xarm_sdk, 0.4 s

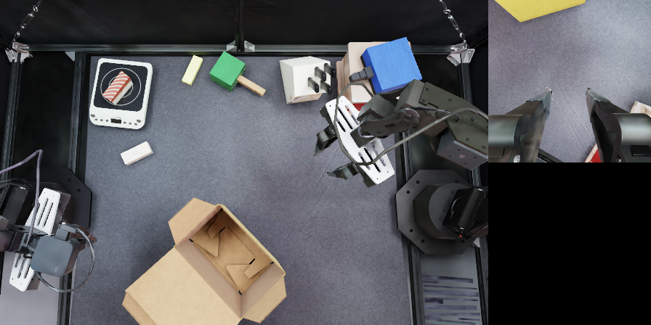R 90 -156 238, -20 27 -94, 87 50 -4, 36. L -55 274 237, -14 -46 -88, 97 -25 -2, 0. Camera -3 -1 857, 14 0 -99, 0 -100 0
right.set_servo_cartesian([90.0, -155.5, 238.4, -177.5, -19.5, 118.9])
right.set_gripper_position(568)
left.set_servo_cartesian([-55.1, 273.8, 237.3, -178.6, 28.5, 76.0])
left.set_gripper_position(0)

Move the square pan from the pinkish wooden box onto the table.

right.set_servo_cartesian([142.0, -174.2, 236.4, -178.3, -14.0, 115.8])
right.set_gripper_position(571)
left.set_servo_cartesian([-55.7, 274.8, 231.4, -178.5, 27.9, 76.4])
